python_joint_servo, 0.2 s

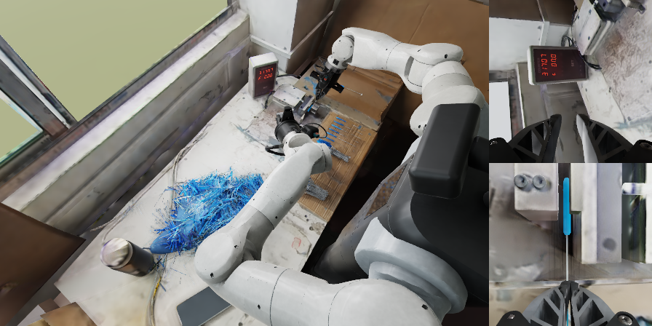R joints -59 -17 44 -54 -2 -26 66, 341 -573 29, 10 17 -98, 100 -4 9, 1. L joints 32 -80 4 -105 35 52 -26, 380 -243 194, 64 -64 -42, -30 30 -91, 15. Camera 171 270 833, 28 -42 -87, -83 -56 0
right.servo_j([-1.026, -0.291, 0.776, -0.944, -0.041, -0.457, 1.154])
right.gripper.move(0.001)
left.servo_j([0.562, -1.403, 0.064, -1.835, 0.607, 0.900, -0.447])
left.gripper.move(0.015)

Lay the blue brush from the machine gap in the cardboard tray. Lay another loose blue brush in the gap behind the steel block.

right.servo_j([-1.028, -0.296, 0.774, -0.940, -0.044, -0.455, 1.150])
right.gripper.move(0.000)
left.gripper.move(0.016)
